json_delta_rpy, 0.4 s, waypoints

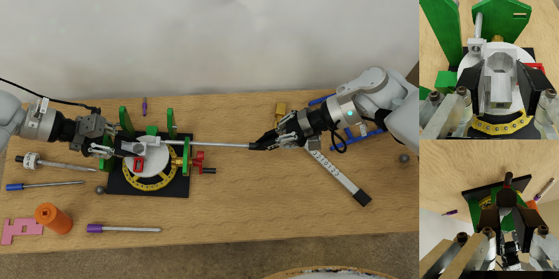R 507 -98 324, -6 80 -60, -96 12 25, 18. L 509 197 341, -10 -85 -52, -99 12 1, 34. Camera 129 45 1214, 41 -3 -91, -6 -100 0

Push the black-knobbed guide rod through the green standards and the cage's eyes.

{"right": {"position": {"x": 2.4, "y": 13.3, "z": 0.4}, "rotation": {"roll": 0.7, "pitch": -0.1, "yaw": 0.1}, "grip": 0.00}, "left": {"position": {"x": 0.2, "y": -0.5, "z": 0.1}, "rotation": {"roll": -0.1, "pitch": 0.4, "yaw": -0.7}, "grip": 0.00}}
